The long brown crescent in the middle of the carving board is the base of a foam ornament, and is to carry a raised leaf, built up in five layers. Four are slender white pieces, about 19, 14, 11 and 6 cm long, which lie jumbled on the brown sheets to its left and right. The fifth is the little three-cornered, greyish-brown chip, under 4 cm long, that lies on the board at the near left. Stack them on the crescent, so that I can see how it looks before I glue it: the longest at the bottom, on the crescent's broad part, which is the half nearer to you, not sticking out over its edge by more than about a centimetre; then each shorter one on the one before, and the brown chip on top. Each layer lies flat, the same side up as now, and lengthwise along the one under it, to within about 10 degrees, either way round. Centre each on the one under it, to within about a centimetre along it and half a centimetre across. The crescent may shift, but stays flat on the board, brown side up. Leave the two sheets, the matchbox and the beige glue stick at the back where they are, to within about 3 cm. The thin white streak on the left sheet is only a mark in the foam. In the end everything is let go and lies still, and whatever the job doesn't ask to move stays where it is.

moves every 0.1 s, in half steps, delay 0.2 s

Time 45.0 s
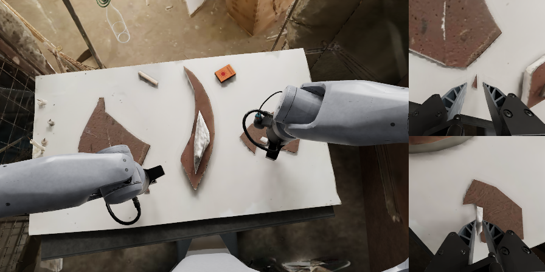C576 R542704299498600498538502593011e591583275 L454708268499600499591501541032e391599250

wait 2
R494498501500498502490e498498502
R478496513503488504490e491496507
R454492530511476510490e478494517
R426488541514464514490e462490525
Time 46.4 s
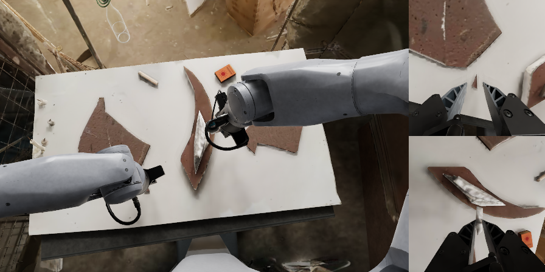C576 R502696305478597501446487583011e567576286 L454708268499600499591501541032e391599250

R459490474508416483490e416482509
R474492480509424479490e423484504
R485492490509434479490e431486501
R490492497507444481490e444488499
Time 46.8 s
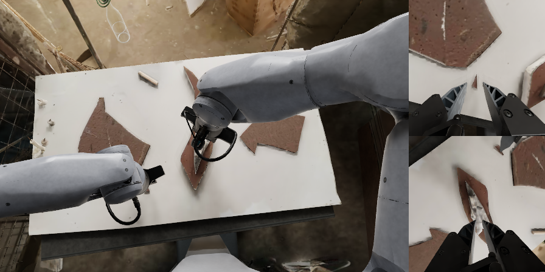C576 R494694299490599495408493538011e552573289 L454708268499600499591501541032e391599250

R494494503506460485490e458492496
R496496503505476491490e474494499
R496498501503490496490e488496498
hold
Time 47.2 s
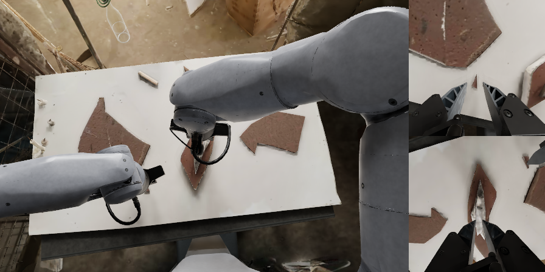C576 R493693299501600498401502510011e543571289 L454708268499600499591501541032e391599250

hold
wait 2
R500506500
R500512500
R500514500500502500490
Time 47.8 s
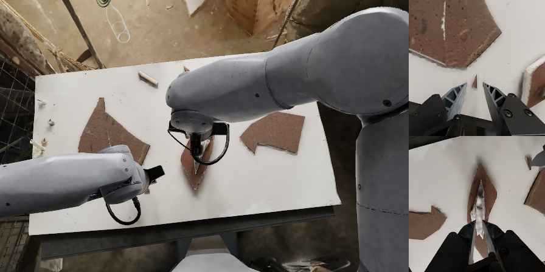C576 R493693299502600499400503508011e542571288 L454708268499600499591501541032e391599250

R500512500
R500510500
R500508498
R500508500
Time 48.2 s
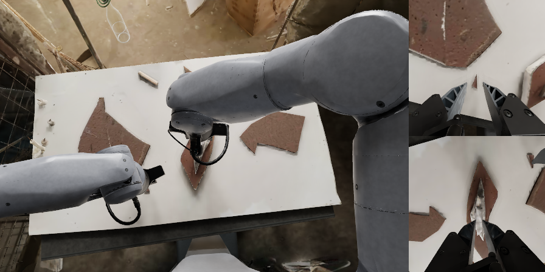C576 R493695299502600498400503508011e541573289 L454708268499600499591501541032e391599250

R500504500500500500515
R500502500500500500515
R500502500500500500512
hold
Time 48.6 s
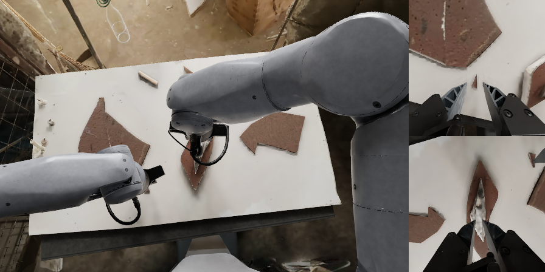C576 R493696299502600498400503509018e541573289 L454708268499600499591501541032e391599250

hold
hold
hold
R500488500500500500525
R500476500500500500525
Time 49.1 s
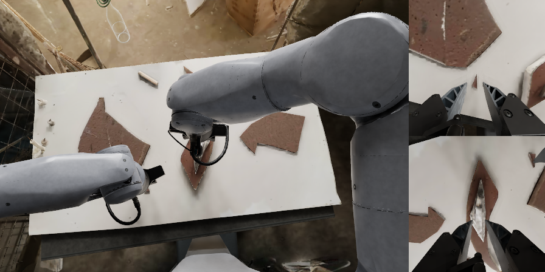C576 R493696299502600498400503509025e541573289 L454708268499600499591501541032e391599250

R500468500500500500515
R500474500
R500486500
R500496500
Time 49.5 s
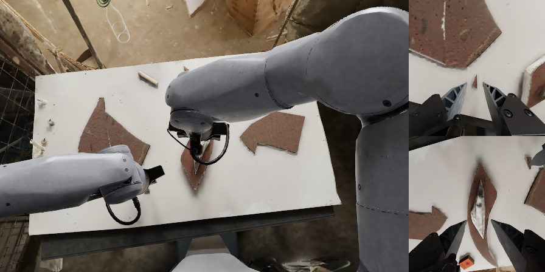C576 R493692299503600498400503509050e542571288 L454708268499600499591501541032e391599250

hold
hold
R533496512502500500500e520488499
R612488535506498497500e564460492
R698474542507500495500e612434477
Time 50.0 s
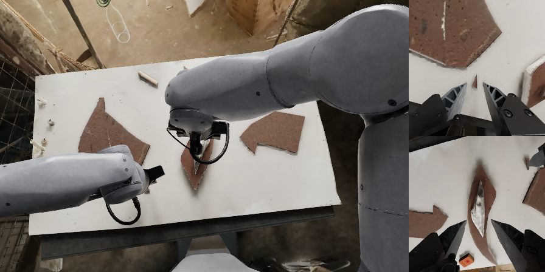C576 R494691299503600499400503508050e544568288 L454708268499600499591501541032e391599250

R728464516e639424458
R693464477496506503500e632434447
R618474461493506507500e593460456
R547486480496506503500e543484477
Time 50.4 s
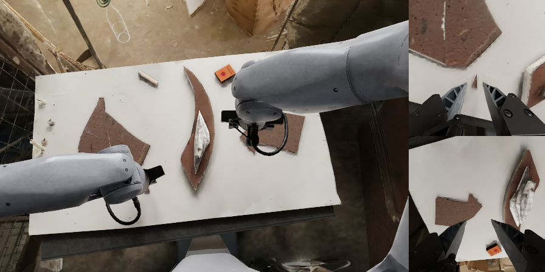C576 R529687303504600501400504506050e561559284 L454708268499600499591501541032e391599250

R509496495
hold
hold
hold
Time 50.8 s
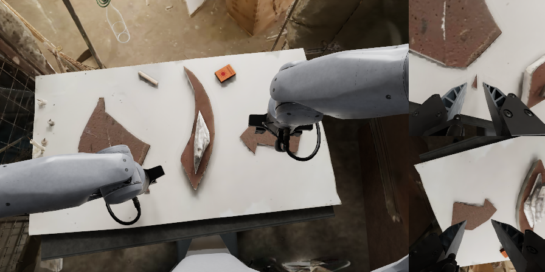C576 R539685300503600498400503509050e571554279 L454708268499600499591501541032e391599250

L498510500500496500495
L496518497500492500495
L496516497500492502495
L500512498
L502512500
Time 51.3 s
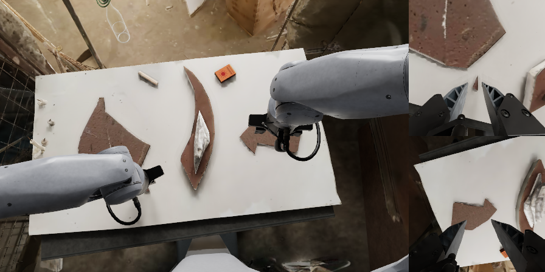C576 R539685300502600498400503509050e571554279 L454710267499600499590501544028e392600250

L500512502
L500510502
L500504502502500500495
L502502500502500500495
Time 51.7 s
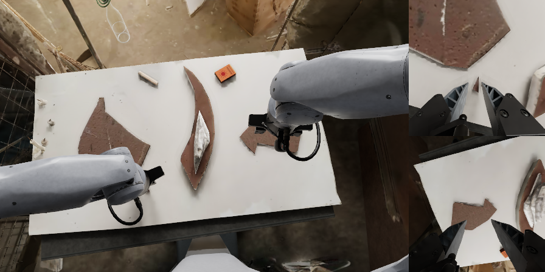C576 R539685300502600498400503509050e571554279 L454712267499600499589502545027e392601250

L502500500500500500495
L502500500500500498495
L502500500500502498495
L500500502500500500495
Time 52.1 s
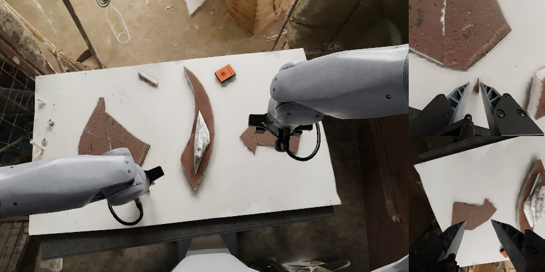C576 R539685300502600498400503509050e571554279 L454712267499600500589501545021e392602250

L500500502500500500495
L500500502500500500495
L500500502500500500495
L500500502500500500495
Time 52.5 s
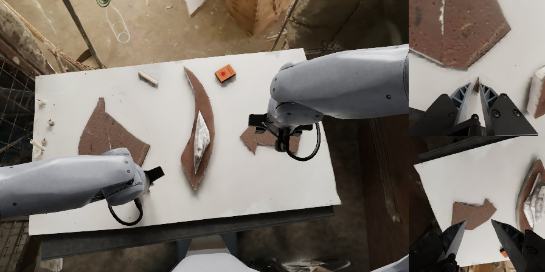C576 R539685300502600498400503509050e571554279 L454712267499600499590501544015e392602250

L500500502502500500495
L502500502502500500495
L502500502500500500495
L500500500500500500495
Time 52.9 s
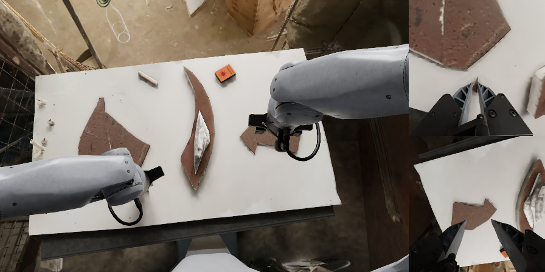C576 R539685300502600498400503509050e571554279 L454712267499600500590501544010e392602250

L500500502500500500508
L500488502
L500476502
L502468502
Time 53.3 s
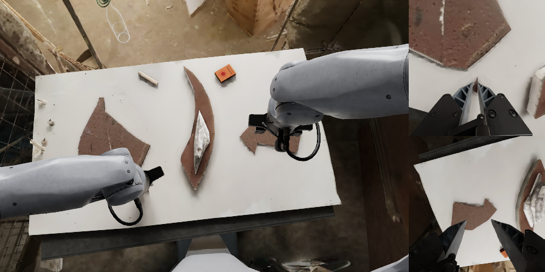C576 R539685300502600498400503509050e571554279 L454712267499600499590501545010e392601250

L501466504
L501470504
L501484504
L501494504
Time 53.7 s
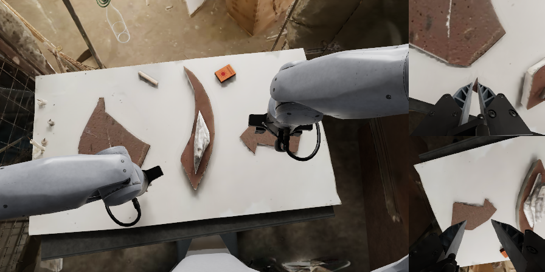C576 R539685300502600498400503509050e571554279 L454706267499600499589501545010e391599249

hold
hold
hold
hold
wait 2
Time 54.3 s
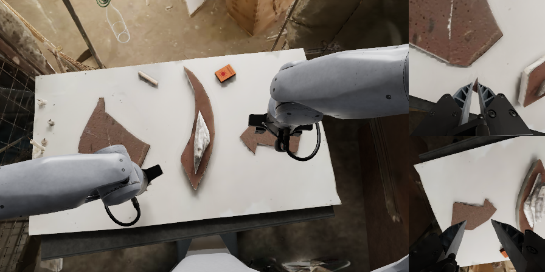C576 R539685300502600498400503509050e571554279 L454705267499600499589501545010e391598249

hold
L505498509500504500500e507500509
L522496533500514502500e522502531
L546492567500524502500e544504560
L574480595502532500500e568502582
L596466610504538501500e585496590
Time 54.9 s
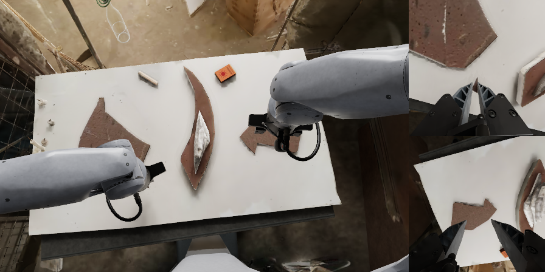C576 R539685300502600498400503509050e571554279 L457705271498600498592502538010e394598253

L617454610504542501500e601492590
L626446597502542498500e607488579
L621442579502536498500e600484564
L602450556504528499500e583484545
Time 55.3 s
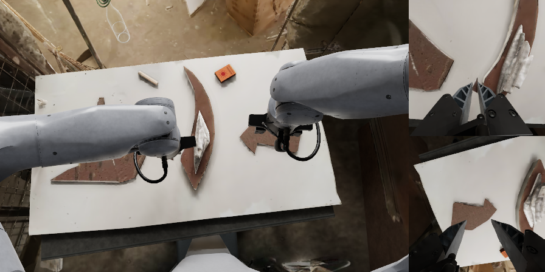C576 R539685300502600498400503509050e571554279 L479696292498600498600502508010e412597270

L566466533502518498500e553490525
L529486512500508500500e523496509
L505498505
hold
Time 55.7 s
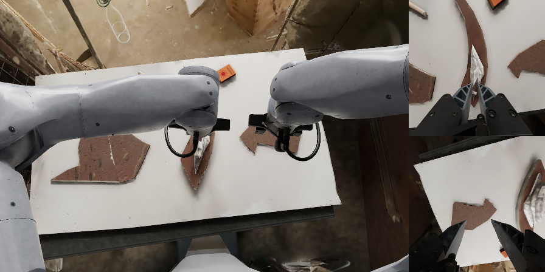C576 R539685300502600498400503509050e571554279 L493689299499600500600501494010e424595277

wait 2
L500508500
L498514500
L498518500
L500518498
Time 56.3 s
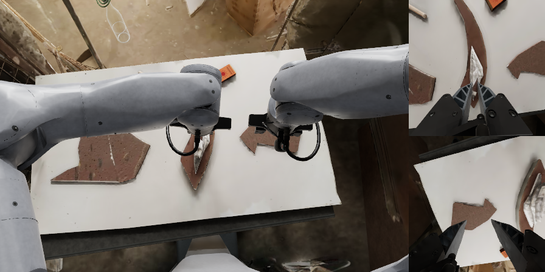C576 R539685300502600498400503509050e571554279 L493690300498600500600502494010e425596278

L500512498
L500510498e497518496
L500512500e497518494
L500510498
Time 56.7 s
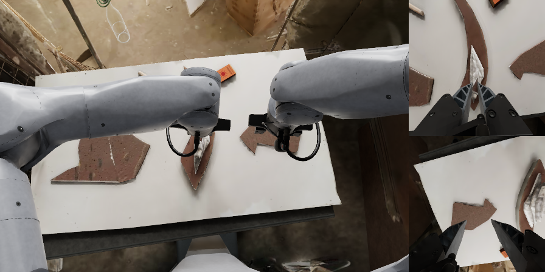C576 R539685300502600498400503509050e571554279 L493692300498600500600502494010e425597278

L498506500
L500504500
L500504500500498498514
L500502500500498498513
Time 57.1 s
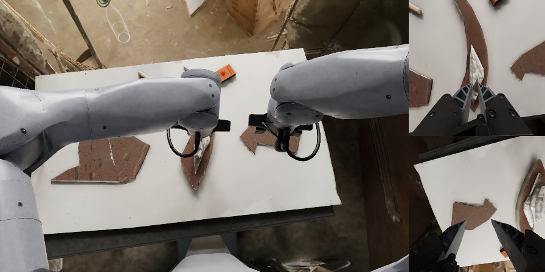C576 R539685300502600498400503509050e571554279 L493694300498600500600502494010e425599277

L498502500500500500509
hold
hold
hold
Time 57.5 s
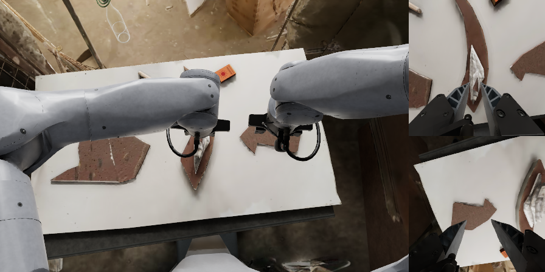C576 R539685300502600498400503509050e571554279 L493694300499600500600501494022e425599277

L500490500500500500528
L500478500500500500528
L502470502502500500517
L500480502
L500492502
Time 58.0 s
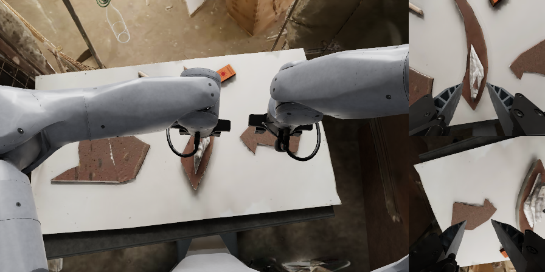C576 R539685300502600498400503509050e571554279 L493691300498600500600502494049e425598277

hold
hold
L480494501e483494494
L435484502e444480479
L387474497e407466457
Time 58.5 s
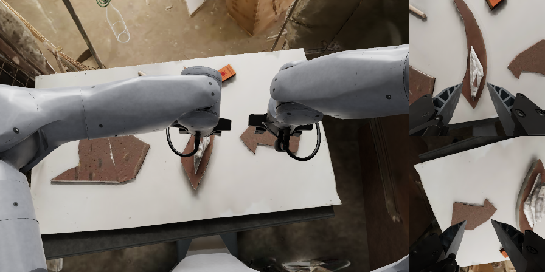C576 R539685300502600498400503509050e571554279 L493690300498600500600502494049e422597276

L366466488e391458439
L382464478e402462435
L424474478e434474449
L467488488e471488476
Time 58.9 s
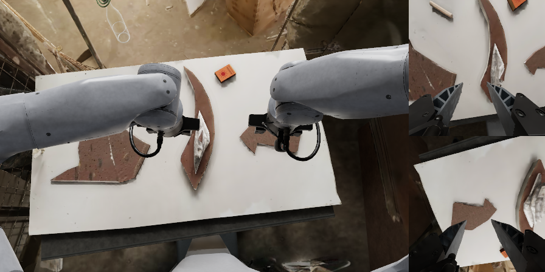C576 R539685300502600498400503509050e571554279 L469684297498600500600502494049e407591268

L493496495
hold
hold
hold
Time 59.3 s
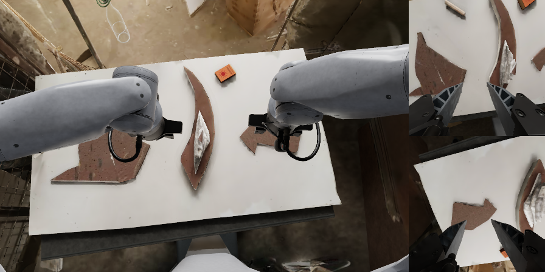C576 R539685300502600498400503509050e571554279 L465682296498600501600502494049e401589264

hold
hold
hold
hold
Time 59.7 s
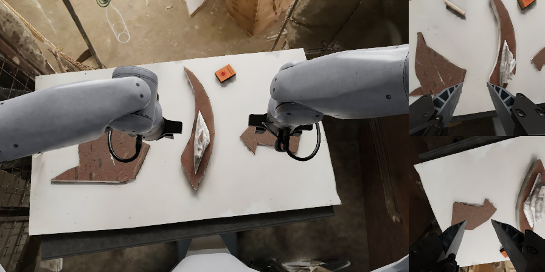C576 R539685300502600498400503509050e571554279 L465682296498600501600502494049e401589264

hold
hold
hold
hold
